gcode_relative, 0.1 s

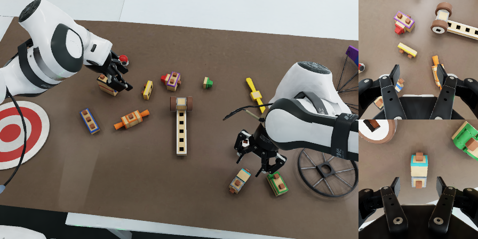R 296 -157 76, -32 23 -92, -55 -83 -1, 60. L 525 233 141, 16 -45 -88, -93 -37 2, 69. Camera -7 8 859, 49 6 -87, 10 -99 -1

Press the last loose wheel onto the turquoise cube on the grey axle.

T1 G91 G1 X-0.1 Y-0.2 Z-0.4 A-0.2 B0.2 C0.0 S60.8
T2 G91 G1 X0.0 Y0.0 Z0.0 A0.0 B0.0 C0.0 S68.7
